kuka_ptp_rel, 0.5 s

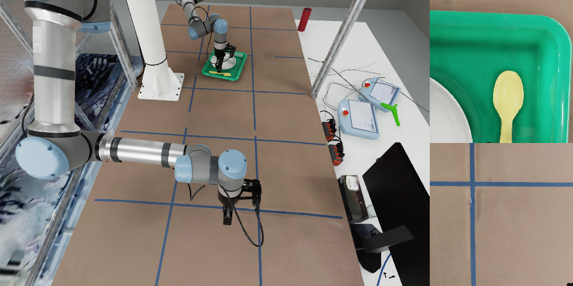R joints 89 -95 92 -86 129 1, 459 -860 189, 0 -8 -100, 1 -100 8, 87. L joints -26 -120 -98 -94 -108 -60, 369 155 43, 0 0 -100, -22 -98 0, 33. Camera 432 -1125 1001, -4 57 -82, 100 8 0

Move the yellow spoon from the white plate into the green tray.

L: PTP_REL {A1 -0.90, A2 -0.16, A3 -3.72, A4 4.10, A5 -0.61, A6 0.70}
L: GRIP(33.3)
